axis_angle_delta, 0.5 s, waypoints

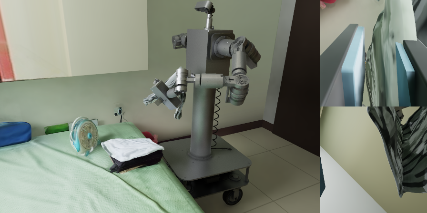R 272 -119 484, 42 87 27, -75 49 -44, 56. L 442 263 523, 5 -90 -43, 61 -31 73, 12. Camera 855 1408 923, -33 -88 -34, -94 35 0

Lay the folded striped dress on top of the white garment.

right position: 0.8 1.6 0.1; rotation: -0.22 -0.84 0.50 5.7; gripper: 5.6
left position: -0.2 0.6 -0.7; rotation: 0.80 0.57 0.17 6.5; gripper: 0.0
